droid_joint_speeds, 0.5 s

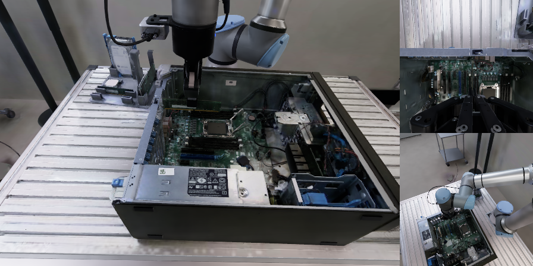R joints 55 -101 122 -111 -89 -123, 394 -110 182, 0 0 -100, -100 4 0, 3. Camera 767 -107 468, -69 3 -72, 0 100 4

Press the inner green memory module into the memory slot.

[0.18, 0.17, 0.25, -0.42, 0.00, 0.18, 1.00]
